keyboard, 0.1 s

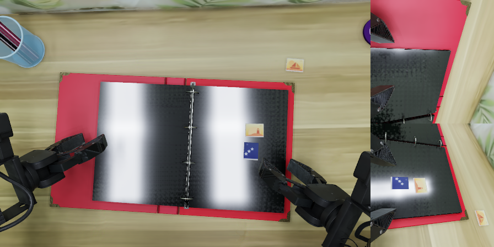R 168 645 -49, -40 79 46, 88 47 -5, 71. L -235 666 3, 49 77 42, 86 -52 -4, 70. Camera 720, -4 100 6, 100 4 0

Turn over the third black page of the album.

R> f2 x1 L> s1 x1
